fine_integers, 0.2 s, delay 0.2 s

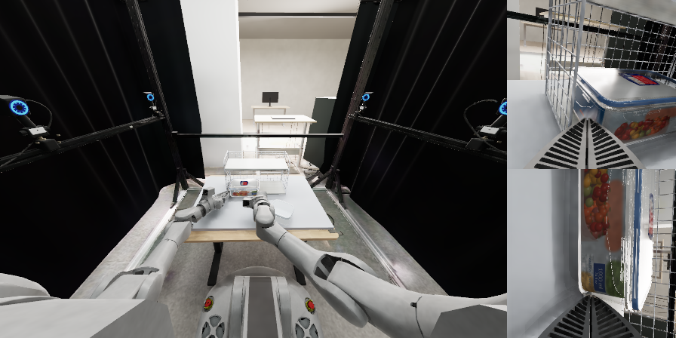R 591 -6 30, 89 1 -45, 45 1 89, 0. L 601 194 37, 87 -42 -24, -41 -91 11, 0. Base. Camera -123 26 621, 87 1 -49, 1 -100 0
59112,-566,2965,15405,15545,9510,0,60108,19446,3698,21974,-3709,16836,0,0,0,0

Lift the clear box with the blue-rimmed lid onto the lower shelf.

58913,403,3187,15323,15774,9801,0,59781,18732,3589,21798,-3903,16680,0,-17,-4,-1
